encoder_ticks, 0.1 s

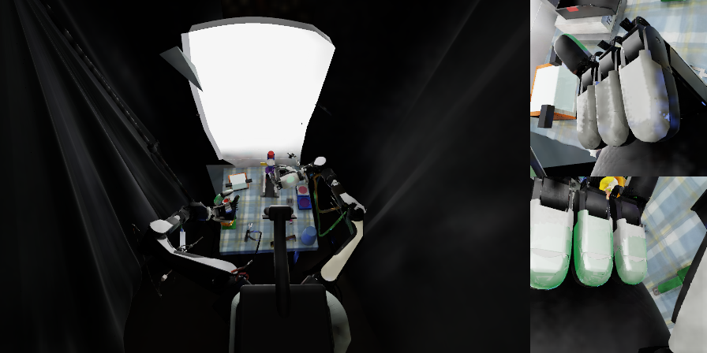R joints -9 -83 109 -104 91 -66, 535 -17 223, 50 47 -73, 68 -73 0, 37, tips 49 108 69, 59 53 81, 27 85 -5, 45 78 -12, 57 80 -32. L joints 54 -38 61 -106 50 -17, 415 182 204, 93 -36 7, -17 -60 -78, 31, tips 37 -102 73, 40 -48 79, 18 -76 6, 34 -76 -8, 49 -75 -21. Camera -171 38 1256, 55 -1 -84, -1 -100 0
1950,1109,3283,870,3088,1293,37,49,108,69,59,53,81,27,85,-5,45,78,-12,57,80,-32,2658,1619,2745,837,2615,1859,31,37,-102,73,40,-48,79,18,-76,6,34,-76,-8,49,-75,-21

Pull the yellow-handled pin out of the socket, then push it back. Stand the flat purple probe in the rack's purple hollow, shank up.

1953,1106,3292,867,3092,1295,34,49,109,69,59,53,81,27,85,-5,45,78,-12,57,80,-32,2554,1609,2769,971,2559,1832,28,37,-102,73,40,-48,80,18,-76,6,34,-76,-8,48,-75,-21
